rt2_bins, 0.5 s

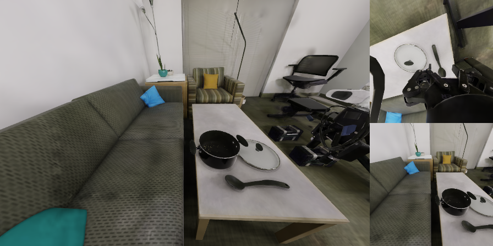R 437 -22 235, 5 16 -99, -85 53 5, 69. Camera 273 466 526, 83 -13 -54, -17 -99 -1

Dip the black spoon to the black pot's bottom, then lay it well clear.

0 129 151 58 146 113 174 93
